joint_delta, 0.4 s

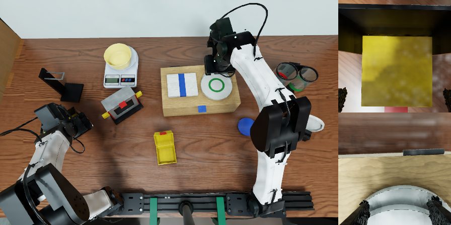R joints 17 128 118 -63 4 10, 490 -124 128, 29 2 -96, 8 -100 1, 49. L joints 31 87 42 -17 -2 -3, 278 431 54, 37 28 -89, 59 -81 0, 88. Camera 64 34 799, 35 3 -94, 1 -100 -3

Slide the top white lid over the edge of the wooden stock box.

R504501495492502503501 L329303454354472408499
